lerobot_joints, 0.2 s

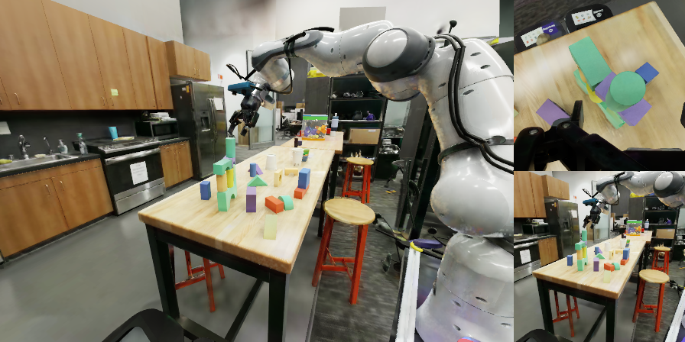R joints -36 31 30 -69 20 97 87, 707 -53 274, 11 57 -81, 98 -19 0, 87. Camera 146 496 373, 60 -74 -31, -77 -63 0
{"j1.pos": -36.3, "j2.pos": 31.4, "j3.pos": 29.8, "j4.pos": -68.5, "j5.pos": 19.6, "j6.pos": 96.7, "j7.pos": 87.5, "grip.pos": 100}

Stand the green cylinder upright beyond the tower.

{"j1.pos": -37.0, "j2.pos": 31.9, "j3.pos": 30.5, "j4.pos": -67.6, "j5.pos": 20.6, "j6.pos": 95.1, "j7.pos": 86.2, "grip.pos": 100}
